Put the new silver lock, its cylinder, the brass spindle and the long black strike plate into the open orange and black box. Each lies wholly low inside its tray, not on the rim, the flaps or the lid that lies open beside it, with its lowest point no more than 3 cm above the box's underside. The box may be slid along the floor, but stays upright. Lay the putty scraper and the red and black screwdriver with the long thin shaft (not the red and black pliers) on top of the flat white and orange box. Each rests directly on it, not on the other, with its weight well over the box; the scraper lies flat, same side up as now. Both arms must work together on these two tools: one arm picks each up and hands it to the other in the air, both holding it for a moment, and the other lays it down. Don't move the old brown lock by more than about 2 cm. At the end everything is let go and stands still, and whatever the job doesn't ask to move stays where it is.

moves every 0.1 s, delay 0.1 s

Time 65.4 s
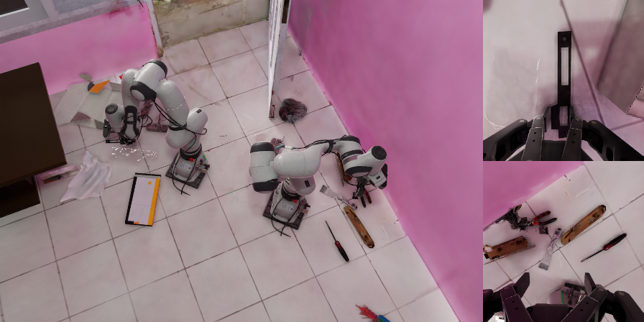C564 R646978451500600500481500402089e527899439 L335999555499600501496499600035e398892548

L502500500500500500466
L502500500500500500466
L502500500500500500466
L504497498
L505494497
L506486496
L507478495
L508457494
L509438496
L512420500502498499490
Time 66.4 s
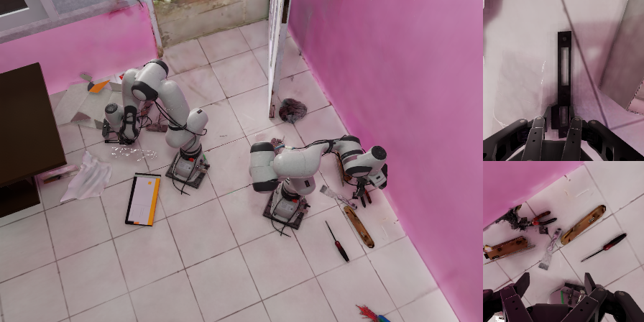C564 R646978451500600500481500402089e527899439 L334999553498600499497501600034e401890545

L515410503503496498490
L518430503503496498490
L515439514503489499490
L511449524502483499490
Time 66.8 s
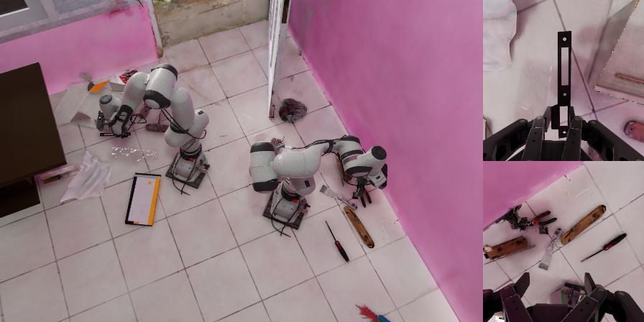C564 R646978451500600500481500402089e527899439 L333999555498600500496500600034e415883531

L505465535500477499490
L498476542499475498490
L496486533498480498490
L492493533497479498490
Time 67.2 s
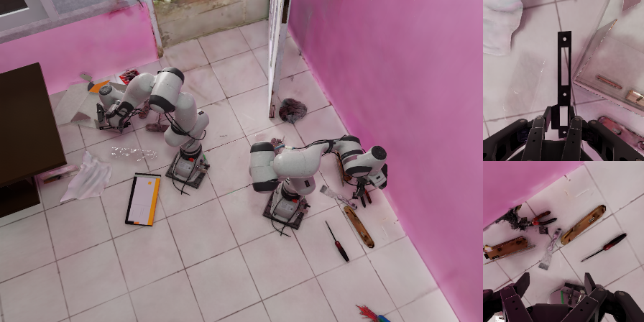C564 R646978451500600500481500402089e527899439 L334999565498600503478497597034e421881526

L489497535498476498490
L490498529498479498490
L489498534498478498490
L487498537498476497490
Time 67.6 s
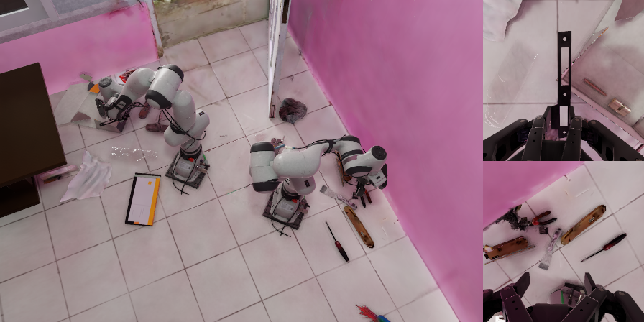C564 R646978451500600500481500402089e527899439 L332999575498600502460497592034e418882531

L489497531498479497490
L487497534497478498490
L486497537497476498490
L488497530498479498490
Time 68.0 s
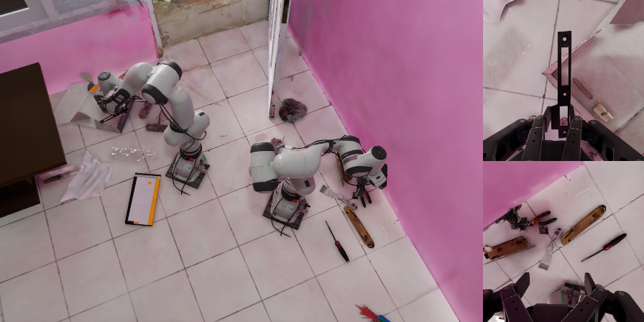C564 R646978451500600500481500402089e527899439 L330999586498600502443497582034e415884538

L487497534498477498490
L486497536498475498490
L488496530498479498490
L487496534498478498490
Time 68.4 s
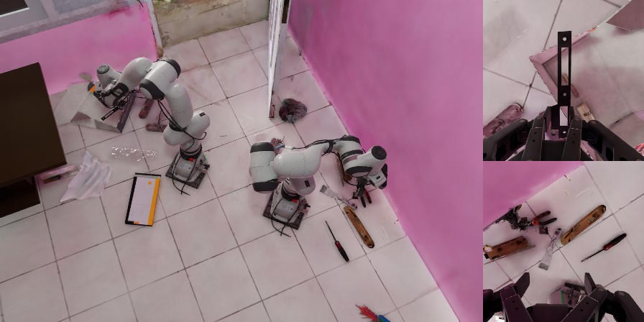C564 R646978451500600500481500402089e527899439 L327999595499600502430498571034e412886544

L485496537498476498490
L487495531498479498490
L486496533497479499490
L486496531497479499490
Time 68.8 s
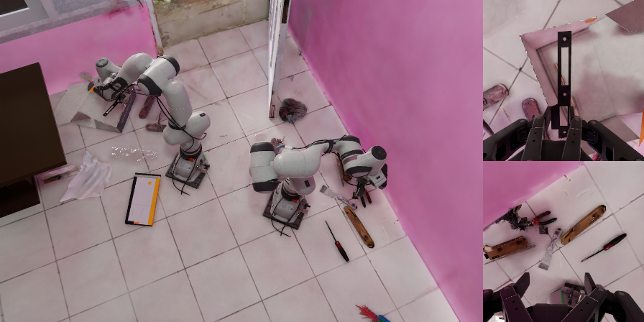C564 R646978451500600500481500402089e527899439 L325999607499600502416498555034e409889552

L487495530498479499490
L489495521498484499490
L490495517498486499490
L491494514498487498490
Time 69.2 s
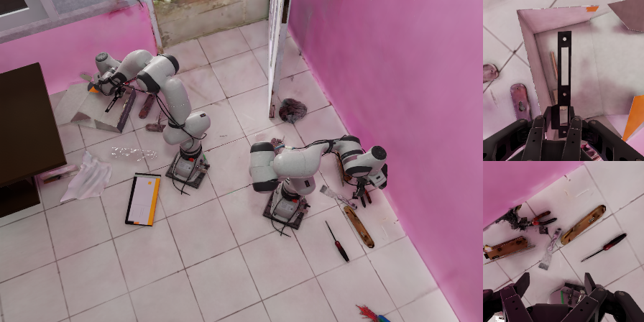C564 R646978451500600500481500402089e527899439 L322999616499600502409498541034e407892558

L492493513498487498490
L492493512498488499490
L493493511498490499490
L494493509498491499490
